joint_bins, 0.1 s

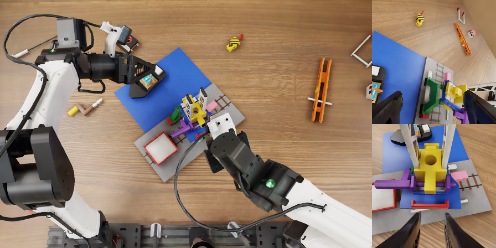R joints 50 64 34 -15 17 16, 238 -39 146, 66 33 -68, 45 -89 0, 24. L joints 3 106 79 -40 56 15, 412 132 188, 27 -82 -50, -52 -56 65, 60. Camera 29 21 890, 31 1 -95, -1 -100 -1

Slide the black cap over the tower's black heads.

128 128 128 128 128 128 66 129 134 133 131 123 134 185
